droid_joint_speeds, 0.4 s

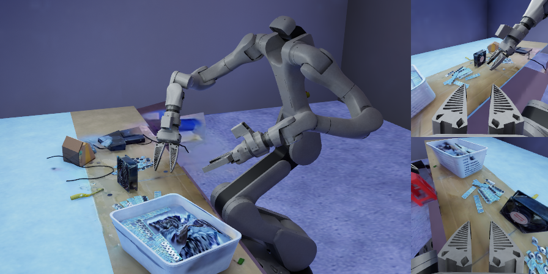R joints -25 -35 -54 -107 43 -67 14, 555 51 75, 33 51 -80, 87 -49 4, 57. L joints 114 31 -33 -140 -22 36 -41, 424 241 145, 70 -51 -51, -62 -78 -7, 75. Camera 969 1685 823, -32 -88 -34, -94 34 0

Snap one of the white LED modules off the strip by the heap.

[0.60, 0.64, -0.71, 1.35, -0.40, 0.67, 0.85, 0.63, -0.29, 0.46, 0.16, 0.39, 0.08, -0.23, -0.31, 0.47]
